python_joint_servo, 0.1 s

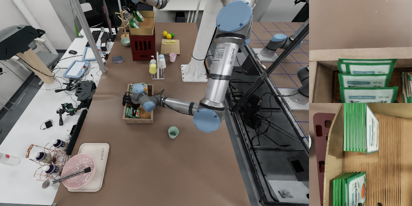R joints 78 -35 82 -154 136 87, 630 -413 416, -34 0 -94, -94 0 34, 25. L joints -57 -99 -86 -126 -117 -49, 580 541 61, 23 0 -97, 0 -100 0, 75. Camera 382 1113 1013, 2 -57 -82, -100 -3 -1
right.servo_j([1.355, -0.607, 1.435, -2.682, 2.369, 1.513])
right.gripper.move(0.025)
left.servo_j([-1.000, -1.731, -1.505, -2.192, -2.038, -0.863])
left.gripper.move(0.075)

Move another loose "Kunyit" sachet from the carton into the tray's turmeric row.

right.servo_j([1.366, -0.590, 1.427, -2.700, 2.365, 1.501])
left.servo_j([-1.029, -1.714, -1.568, -2.133, -2.057, -0.839])
left.gripper.move(0.049)
